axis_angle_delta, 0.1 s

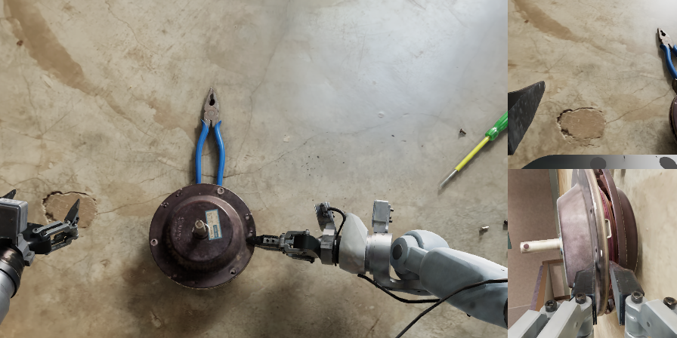R 348 7 55, 26 94 -24, -6 -23 -97, 13. L 424 320 228, 78 -23 -58, -27 -96 1, 101. Camera 113 34 1181, 31 -4 -95, -12 -99 0

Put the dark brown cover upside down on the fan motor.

right position: -0.5 -1.8 0.6; rotation: 0.24 0.27 -0.93 0.1
